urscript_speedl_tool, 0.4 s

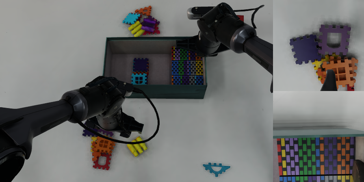R 130 779 456, 1 97 24, 100 0 -5, 2. L -131 773 237, -11 99 2, 95 11 -28, 61. Camera 856, -8 91 40, 100 8 0

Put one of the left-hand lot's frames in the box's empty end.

speedl(in_tool([0.000, 0.000, 0.000, 0.00, 0.00, 0.00]), a=5) # right
rq_move(255) # right
speedl(in_tool([0.011, -0.045, 0.028, -0.01, 0.01, 0.06]), a=5) # left
rq_move(96) # left
